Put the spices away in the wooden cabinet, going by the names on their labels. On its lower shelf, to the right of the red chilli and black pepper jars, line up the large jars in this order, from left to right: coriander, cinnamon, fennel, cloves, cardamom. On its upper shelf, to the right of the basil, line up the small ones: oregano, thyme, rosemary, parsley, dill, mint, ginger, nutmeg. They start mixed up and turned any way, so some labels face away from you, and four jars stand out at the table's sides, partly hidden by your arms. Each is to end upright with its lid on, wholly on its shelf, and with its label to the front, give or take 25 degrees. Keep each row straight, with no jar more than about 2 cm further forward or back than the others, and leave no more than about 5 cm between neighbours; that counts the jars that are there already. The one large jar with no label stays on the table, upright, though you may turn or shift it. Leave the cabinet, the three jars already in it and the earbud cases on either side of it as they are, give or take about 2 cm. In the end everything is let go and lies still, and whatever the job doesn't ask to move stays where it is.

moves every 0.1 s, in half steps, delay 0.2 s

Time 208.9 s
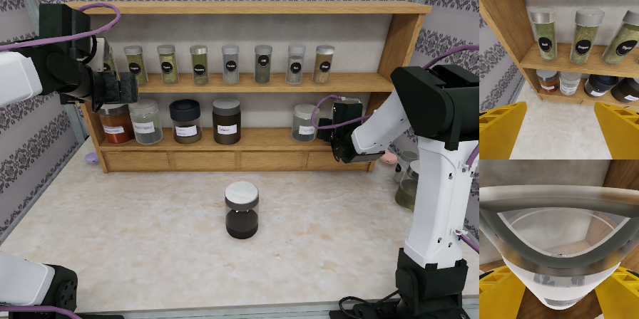C534 R580599438532525591594498467080 L427557399488548587599501514092

R502508496
R500508496
R500508496496500500515
R502508496496500500515
R500508496496500500513
R500508496
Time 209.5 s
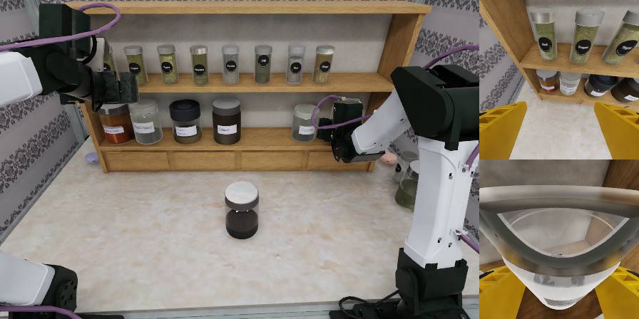C534 R580599438533525591594498467086 L427557399488548587599501514092

R498506496
R498506496
R498502496
R498496496
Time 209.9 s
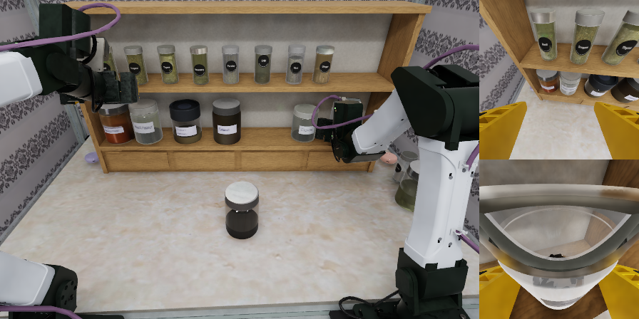C534 R581599438533525591594498467093 L427557399488548587599501514092

R498496498
R498496498
R498492498
R498492498
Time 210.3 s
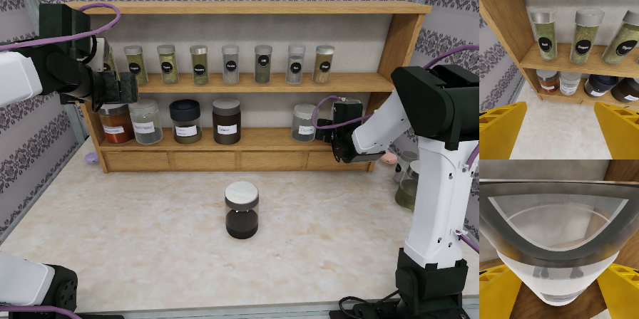C534 R581600437533526591594498467093 L427557399488548587599501514092

R498492498
R498490498
R498490498
R498490500
R498490500
